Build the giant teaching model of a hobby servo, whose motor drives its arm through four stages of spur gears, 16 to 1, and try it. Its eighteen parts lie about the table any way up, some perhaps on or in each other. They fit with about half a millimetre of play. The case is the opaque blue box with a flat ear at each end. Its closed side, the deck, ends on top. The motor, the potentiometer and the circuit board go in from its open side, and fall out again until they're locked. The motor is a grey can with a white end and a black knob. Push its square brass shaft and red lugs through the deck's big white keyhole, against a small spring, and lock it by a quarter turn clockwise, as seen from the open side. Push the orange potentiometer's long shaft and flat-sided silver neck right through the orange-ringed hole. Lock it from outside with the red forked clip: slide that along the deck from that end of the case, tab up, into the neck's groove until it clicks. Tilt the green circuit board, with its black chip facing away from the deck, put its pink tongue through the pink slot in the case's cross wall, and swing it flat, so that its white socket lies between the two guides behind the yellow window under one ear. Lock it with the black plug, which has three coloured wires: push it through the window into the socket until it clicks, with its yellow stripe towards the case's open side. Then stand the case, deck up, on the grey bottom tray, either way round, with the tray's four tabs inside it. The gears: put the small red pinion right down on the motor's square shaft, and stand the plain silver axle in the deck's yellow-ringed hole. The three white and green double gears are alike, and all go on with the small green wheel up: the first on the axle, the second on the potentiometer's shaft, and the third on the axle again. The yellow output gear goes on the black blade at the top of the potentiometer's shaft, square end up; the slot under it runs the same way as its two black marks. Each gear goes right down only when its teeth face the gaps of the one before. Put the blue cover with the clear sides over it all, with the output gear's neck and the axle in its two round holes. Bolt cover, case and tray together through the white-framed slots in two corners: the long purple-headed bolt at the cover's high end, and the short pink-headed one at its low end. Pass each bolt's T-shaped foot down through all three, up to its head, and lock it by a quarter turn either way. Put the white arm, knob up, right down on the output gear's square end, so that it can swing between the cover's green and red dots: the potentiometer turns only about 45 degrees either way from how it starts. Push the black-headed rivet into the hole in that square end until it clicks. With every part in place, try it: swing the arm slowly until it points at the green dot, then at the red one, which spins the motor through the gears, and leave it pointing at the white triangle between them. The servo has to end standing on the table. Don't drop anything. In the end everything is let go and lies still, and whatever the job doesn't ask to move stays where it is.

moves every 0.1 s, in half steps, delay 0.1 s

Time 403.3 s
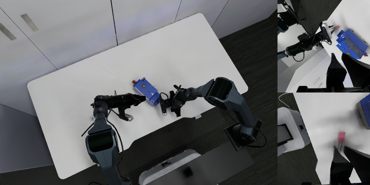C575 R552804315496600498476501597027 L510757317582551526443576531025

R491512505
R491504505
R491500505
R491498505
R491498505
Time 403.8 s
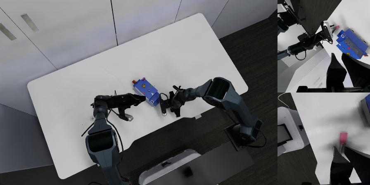C575 R552805315496600498476501597027 L510757317582551526443576531025

R491498505
R491498505
R495498502
R497500501
hold
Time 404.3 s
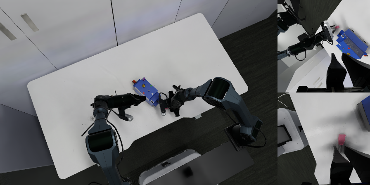C575 R551805315494600498476500597027 L510757317582551526443576531025

hold
R500500500500500500473
R500500500500500500473
R500500500500500500487
hold
hold
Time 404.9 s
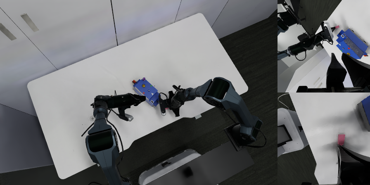C575 R551805315494600498476500597004 L510757317582551526443576531025

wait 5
R500482500 L525516507
R502466501 L550530515
R503454499 L569540517
R500442500507498510497 L552534511
R501436498512494517497 L527520508
R489434504519490525497 L506510505
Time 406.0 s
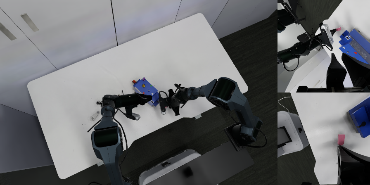C575 R550797316489599501476496597004 L518761319582551526443576530025

R474434512523488531497 L503508504
R463434518524488533497 L503506504
R458434520525486532497 L503506504
R454436523525488532497 L503506504
R452436522525490532497 L503502504
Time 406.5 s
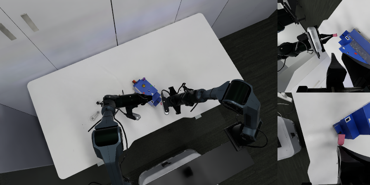C575 R542784320467593515472475593004 L518762319582551526443576530025

R469456514518492524497
R472460513517494521497
R473462511516496518497
R473460511516494518497
R479468508511496514497
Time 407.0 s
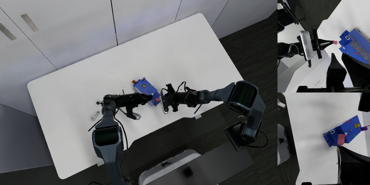C575 R535777323453585525472459587004 L519762320582551526443576531025

R484472506509496513497
R488476503508496511497
R488476503508496511497
R488476503508496511497
R488478503508496511497
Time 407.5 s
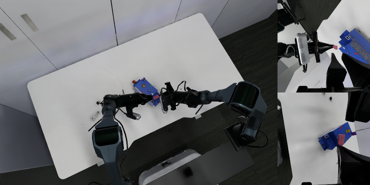C575 R532773325447580528475453585004 L519762320582551526443576531025

R488478501509496509497
R488478501509496509497
R494482499506496507497
R498486499504498506497
R501490498
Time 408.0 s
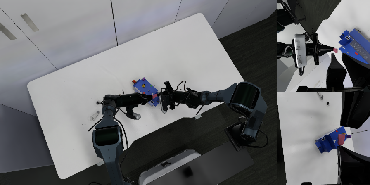C575 R530771325443576531475448582004 L519762320582551526443576531025

R501492498
R501492498
R501492498
R501494498
R500496500
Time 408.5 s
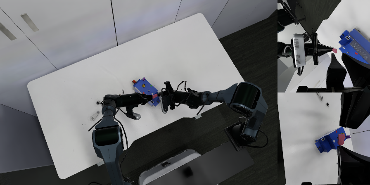C575 R530770325442575531475447581004 L519762320582551526443576531025

hold
hold
hold
L512508503
L521514508499498497500
